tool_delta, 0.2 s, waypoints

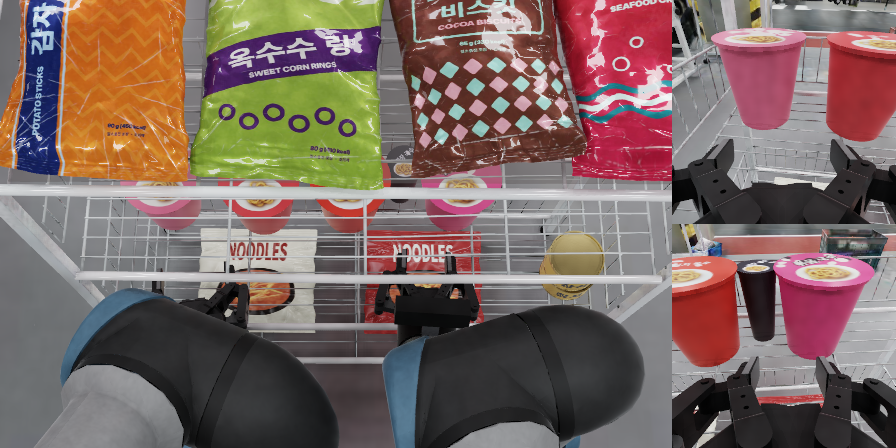R 123 1238 357, 6 45 89, 100 0 -6, 51. L -196 1255 349, -11 37 92, 99 0 11, 85. Camera 770, 0 95 32, 100 0 0

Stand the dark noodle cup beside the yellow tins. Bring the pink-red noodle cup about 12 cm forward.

R495474514504498497500 L506498522510500496500
